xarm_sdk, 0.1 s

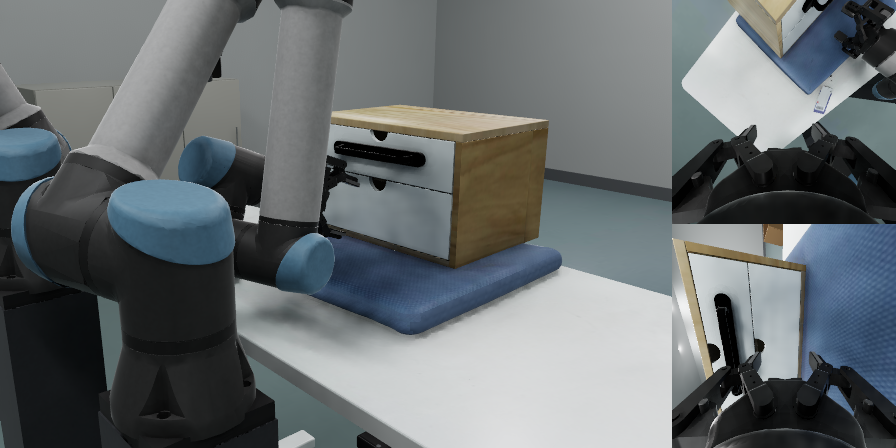R 407 -45 119, 92 5 -38, -38 -2 -92, 75. L 338 244 319, 2 0 -100, -66 -75 -1, 85. Camera -290 -840 396, 62 73 -28, 76 -65 0
right.set_servo_cartesian([406.9, -44.6, 118.9, -112.5, 0.0, -86.9])
right.set_gripper_position(750)
left.set_servo_cartesian([337.9, 244.1, 318.6, -179.3, -0.6, -41.2])
left.set_gripper_position(849)

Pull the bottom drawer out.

right.set_servo_cartesian([432.9, -43.2, 113.2, -110.4, -0.3, -86.9])
right.set_gripper_position(751)
left.set_servo_cartesian([337.9, 244.1, 318.5, -179.3, -0.6, -41.2])
